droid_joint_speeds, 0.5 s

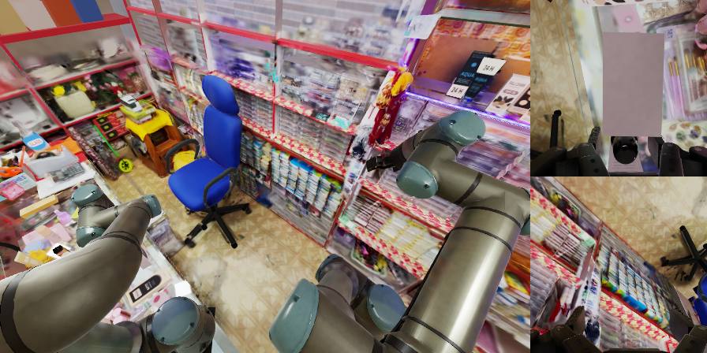R joints 44 -128 112 -96 -70 -40, 372 -367 413, 49 -1 -87, 1 100 -1, 87. L joints 115 -93 128 -125 -91 -9, 308 592 96, 0 -1 -100, -56 83 0, 52. Camera -128 65 925, 68 -4 -73, -5 -100 1

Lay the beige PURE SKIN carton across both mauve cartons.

[0.00, 0.00, 0.00, 0.00, 0.00, 0.00, 0.00, -0.02, -0.30, -0.20, 0.51, 0.01, 0.26, 0.40]
